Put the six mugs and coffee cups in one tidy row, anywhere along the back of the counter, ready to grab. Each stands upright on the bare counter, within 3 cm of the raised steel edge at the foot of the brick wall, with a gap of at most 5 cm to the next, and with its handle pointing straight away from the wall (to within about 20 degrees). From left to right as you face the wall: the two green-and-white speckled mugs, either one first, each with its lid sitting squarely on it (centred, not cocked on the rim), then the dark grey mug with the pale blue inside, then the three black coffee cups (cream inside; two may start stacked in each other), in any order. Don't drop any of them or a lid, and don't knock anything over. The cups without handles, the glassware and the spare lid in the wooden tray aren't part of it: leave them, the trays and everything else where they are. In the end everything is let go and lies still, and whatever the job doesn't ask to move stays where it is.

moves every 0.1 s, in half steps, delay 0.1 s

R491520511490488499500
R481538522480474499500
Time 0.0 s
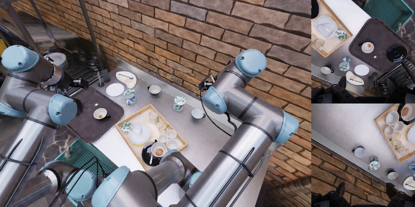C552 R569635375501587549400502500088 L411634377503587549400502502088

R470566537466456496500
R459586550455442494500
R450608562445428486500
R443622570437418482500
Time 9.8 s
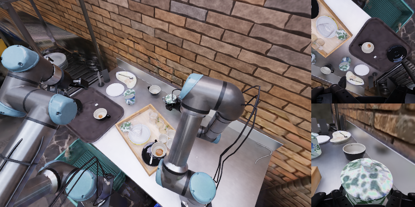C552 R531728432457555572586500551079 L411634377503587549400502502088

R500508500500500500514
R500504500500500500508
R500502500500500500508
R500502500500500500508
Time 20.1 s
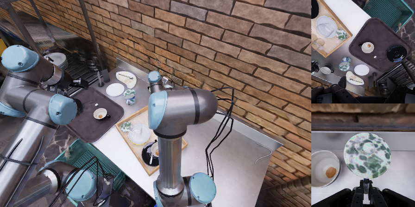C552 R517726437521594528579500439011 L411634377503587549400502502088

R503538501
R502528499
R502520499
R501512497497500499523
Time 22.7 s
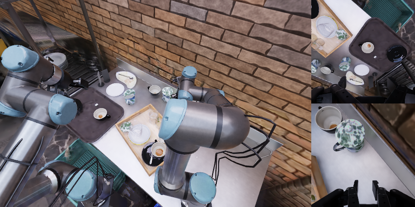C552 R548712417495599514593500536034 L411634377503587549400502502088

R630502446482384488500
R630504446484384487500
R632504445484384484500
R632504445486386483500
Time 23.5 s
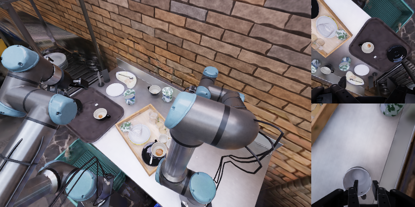C552 R580713404504600499524500597034 L411634377503587549400502502088

R579502466498438489500
R550500478500462493500
R528500488499480496500
R514500493501490497500
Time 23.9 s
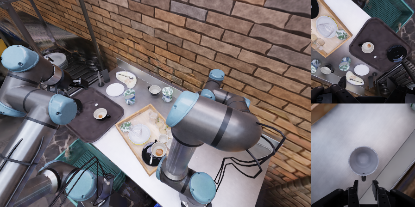C552 R589713401508600500500500600034 L411634377503587549400502502088

R507500496
hold
hold
hold
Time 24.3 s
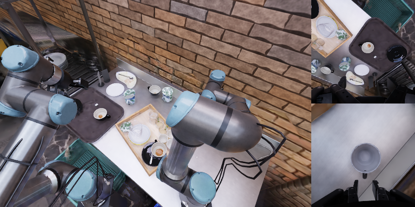C552 R590714400509600500497500600034 L411634377503587549400502502088

hold
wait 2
R500528500498504501500
R501558502498506501500
R503578501
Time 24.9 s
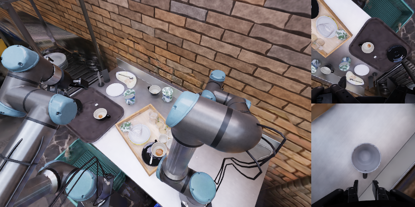C552 R590715400509600500498500600034 L411634377503587549400502502088

R503590501
R504582499
R504574499
R504556499500500500466
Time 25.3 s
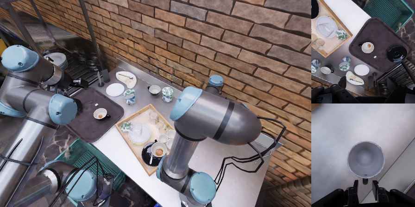C552 R590725400509600500500500600034 L411634377503587549400502502088

R504540499500500500466
R502526499500500500466
R502516499
R500510500500500500480
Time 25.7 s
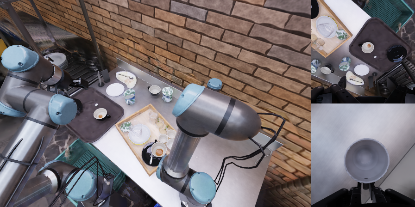C552 R591729401509600500500500600014 L411634377503587549400502502088

R499508498498500501486
R499494498498500501486
R498478497498500501486
R498454497
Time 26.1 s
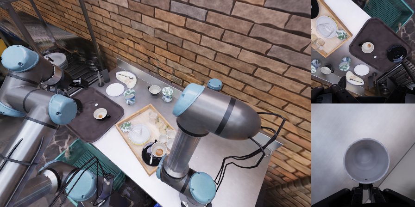C552 R591729400509600499500501600014 L411634377503587549400502502088

R501428502
R501404502
R501390502
R501410502
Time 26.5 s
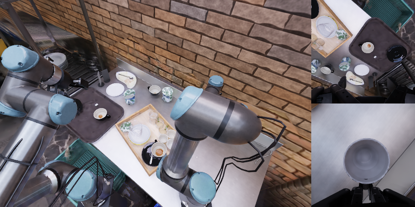C552 R591720400509600499500501600014 L411634377503587549400502502088

R501436502
R501462502
R501480502
R501490502
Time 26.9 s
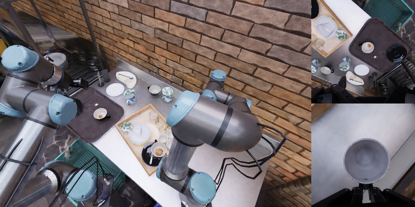C552 R591713400509600499500501600014 L411634377503587549400502502088

R501496502
hold
hold
hold
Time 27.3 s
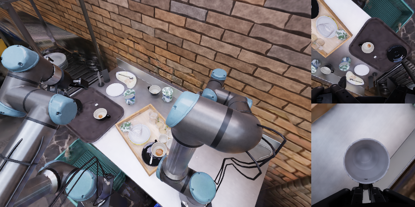C552 R591712400509600500500500600014 L411634377503587549400502502088

hold
hold
hold
hold
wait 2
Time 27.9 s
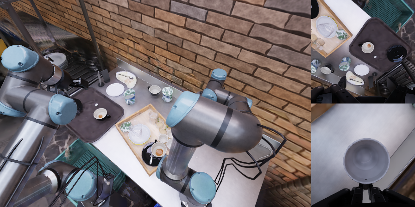C552 R591712400509600500500500600014 L411634377503587549400502502088

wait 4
R479500505500508500490
R459502511500518500490
R442504515500542500490
R432504517500566500490
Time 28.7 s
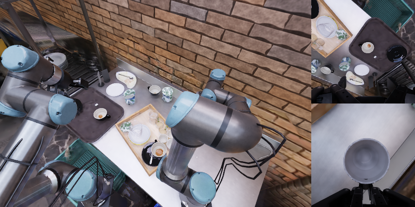C552 R588713401508600499505501600014 L411634377503587549400502502088

R429504519500584500490
R429504519500596500490
R429504519500602500490
R429504519499604498490
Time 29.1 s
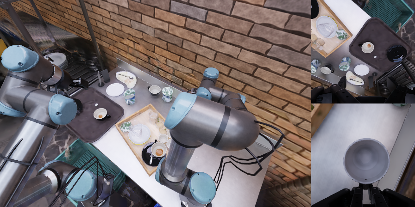C552 R578714403507600495544501590014 L411634377503587549400502502088

R426506519501606497490
R426506519501606497490
R426506519502606499490
R427506520500606500490
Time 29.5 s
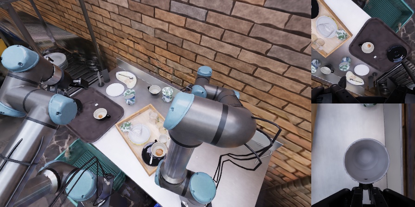C552 R571714405506600493575501566014 L411634377503587549400502502088

R427506520500606500490
R427506520500606500490
R428508522500608500490
R428508522500608500490
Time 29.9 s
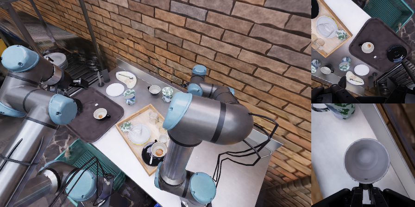C552 R562715407502600491596501527014 L411634377503587549400502502088

R427510525500608500490
R427512525500606500490
R429514526500606500490
R429516526500606500490
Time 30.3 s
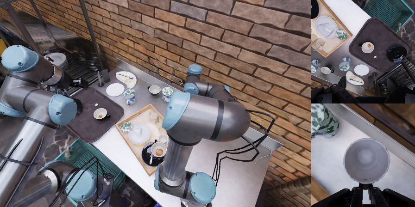C552 R553717409498600491598501482014 L411634377503587549400502502088

R427522532502594499490
R424526534502582499490
R427534539502558499490
R433540543500536500490
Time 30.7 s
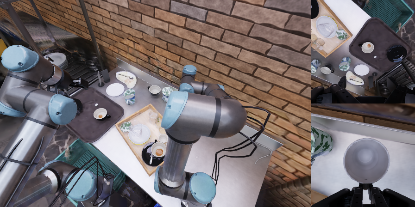C552 R544720413495600493585500447014 L411634377503587549400502502088

R447544540500520500490
R462544540500510500490
R476542536
R487538531
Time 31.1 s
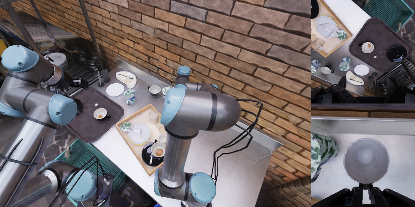C552 R538725417494600493580500440014 L411634377503587549400502502088

R495532525
R500528522
R503518515
R502512511
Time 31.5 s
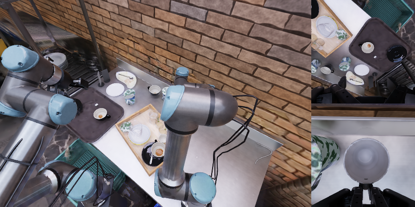C552 R538729420494600493580500439014 L411634377503587549400502502088

R502504506500500500520
R501502504500500500520
R501500502500500500520
R501500502500500500520
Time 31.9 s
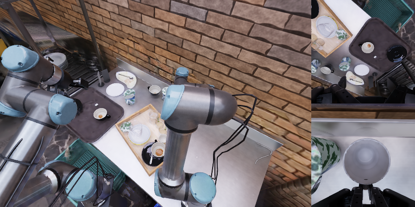C552 R538730421494600493580500439028 L411634377503587549400502502088

R501498502500500500512
hold
hold
R501474504
R500450507
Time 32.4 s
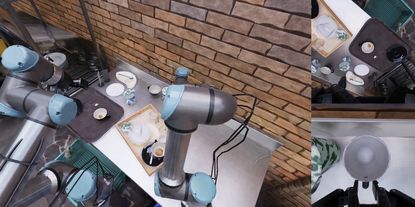C552 R538729421494600493580500439034 L411634377503587549400502502088

R491418511
R482390517
R447386526502522499500
R414386534502546499500
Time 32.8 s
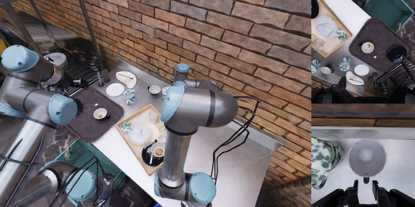C552 R537720422494600493579500439034 L411634377503587549400502502088

R379418543502574499500
R353448551500594500500
R347478569500608500500
R345502585500616500500
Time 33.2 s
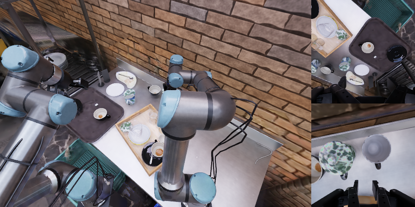C552 R523710428493600495556500417034 L411634377503587549400502502087

R356514609500618500500
R367520625500620500500
R382522640501620502500
R393522649501622502500
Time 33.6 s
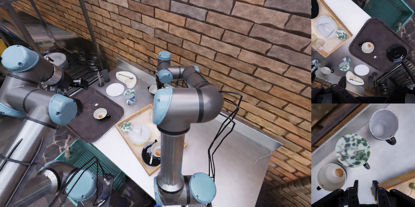C552 R506712441492600499510500400034 L411634377503587549400502502087

R409522651501616502500
R419522648500610500500
R435520633500594500500
R445518619500578500500
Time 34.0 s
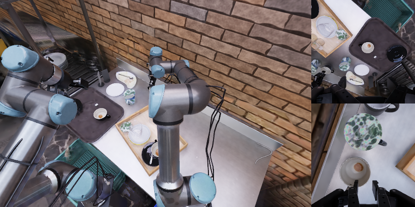C552 R494714461492600504459500409034 L411634377503587549400502502087

R462512583500554500500
R475508553500534500500
R486506529500518500500
R492504513500510500500
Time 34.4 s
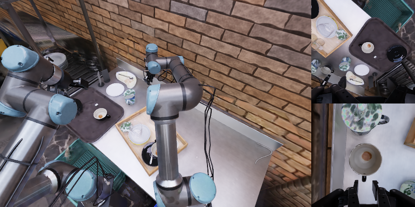C552 R491715469493600505444500417034 L411634377503587549400502502087

R496504505
hold
hold
hold
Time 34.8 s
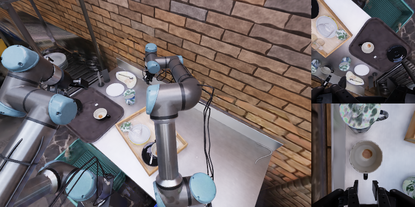C552 R490716470493600505441500419034 L411634377503587549400502502087

hold
hold
R499528498
R497556499500496500500
R496576501
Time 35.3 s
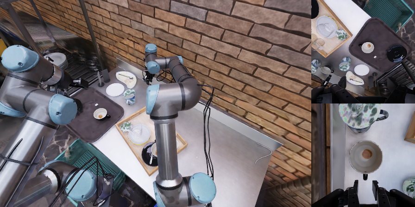C552 R490717470493600506442501419034 L411634377503587549400502502087

R494590502
R494584502
R494574502
R496556501500500500466
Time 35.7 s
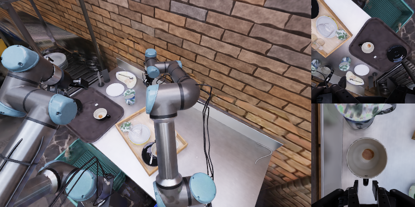C552 R490727470493600505443501418034 L411634377503587549400502502087

R497540502500500500466
R498524501500500500466
R498514501
R500508500498500501481
